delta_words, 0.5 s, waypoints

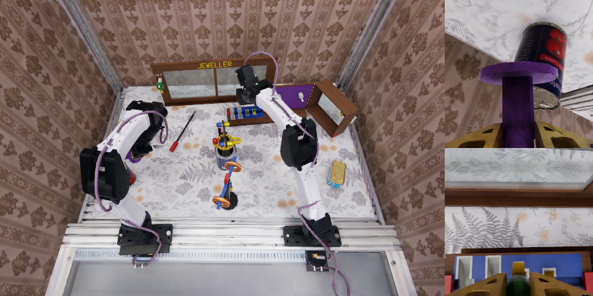R 75 805 724, -3 79 61, 100 -1 7, 14. L -368 782 447, -60 80 -8, 47 27 -84, 20. Camera 947, -3 86 50, 100 4 0

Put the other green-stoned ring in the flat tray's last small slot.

R right 4 down 37 near 10 tipnear 6 tipright 1 close 14 L left 44 up 13 near 27 tipnear 15 cw 11 tipleft 10 close 20
